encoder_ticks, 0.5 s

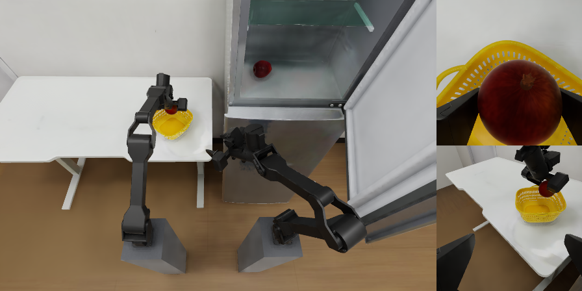R joints 29 70 36 8 -25 -4, 288 -11 278, 52 76 -39, 79 -60 -11, 86. L joints -4 148 128 -38 1 0, 618 210 115, 52 -4 -85, -7 -100 1, 66. Camera -161 8 964, 54 -3 -84, -2 -100 3
2372,2841,2460,2136,1768,2001,86,2006,3736,3501,1616,2055,2049,66

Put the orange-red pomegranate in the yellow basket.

2372,2841,2460,2136,1768,2001,86,2006,3766,3486,1652,2054,2050,59
